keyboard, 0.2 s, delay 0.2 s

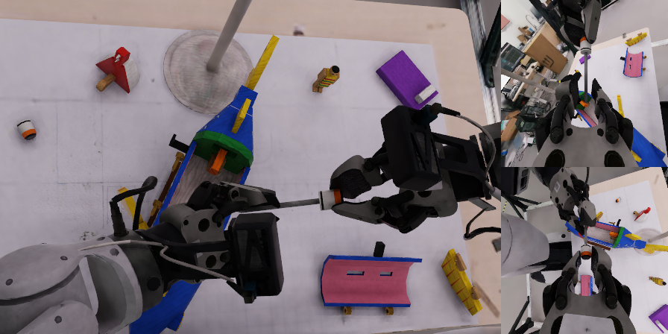R 250 553 141, -77 62 -13, -1 19 98, 18. L 178 588 134, 85 25 47, 31 50 -81, 18. Camera 852, 26 92 28, 96 -27 0

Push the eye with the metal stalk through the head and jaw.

R> x18 L> a13 r4 s7
